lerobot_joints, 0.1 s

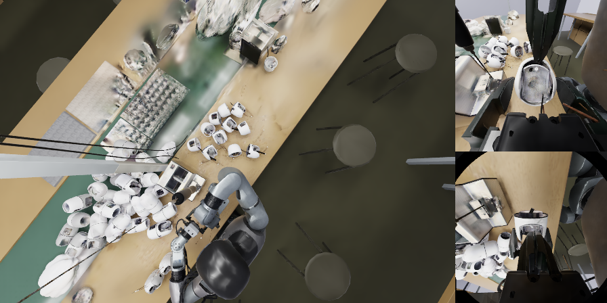R joints -128 -45 77 -26 -31 -72 38, 145 -13 182, 4 13 -99, -99 12 -3, 0. L joints -21 69 -28 -37 -46 10 -46, 152 9 147, -9 -95 -29, -100 10 -1, 67. Camera 202 -209 997, 5 -7 -100, -79 -61 0
{"right_j1.pos": -128.1, "right_j2.pos": -45.2, "right_j3.pos": 77.0, "right_j4.pos": -25.9, "right_j5.pos": -30.9, "right_j6.pos": -71.8, "right_j7.pos": 38.1, "right_grip.pos": 0, "left_j1.pos": -21.1, "left_j2.pos": 69.2, "left_j3.pos": -28.5, "left_j4.pos": -37.0, "left_j5.pos": -46.2, "left_j6.pos": 9.6, "left_j7.pos": -46.1, "left_grip.pos": 82}

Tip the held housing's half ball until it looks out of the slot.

{"right_j1.pos": -123.7, "right_j2.pos": -38.4, "right_j3.pos": 81.7, "right_j4.pos": -25.1, "right_j5.pos": -35.8, "right_j6.pos": -66.7, "right_j7.pos": 41.6, "right_grip.pos": 0, "left_j1.pos": -21.1, "left_j2.pos": 69.2, "left_j3.pos": -28.5, "left_j4.pos": -37.0, "left_j5.pos": -46.2, "left_j6.pos": 9.7, "left_j7.pos": -46.1, "left_grip.pos": 32}
